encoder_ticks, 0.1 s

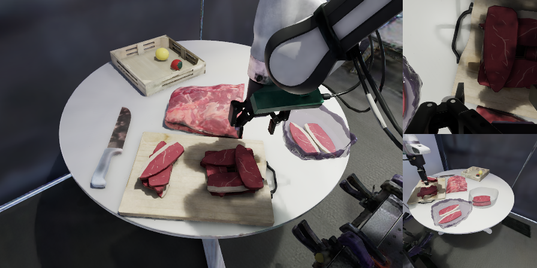R joints 9 14 1 -134 2 146 38, 499 91 138, -4 2 -100, 47 88 0, 80. Camera 227 501 606, 54 -46 -71, -62 -78 3
2151,2204,2059,520,2070,3712,2480,80

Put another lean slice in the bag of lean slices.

2173,2183,2058,475,2045,3762,2522,79
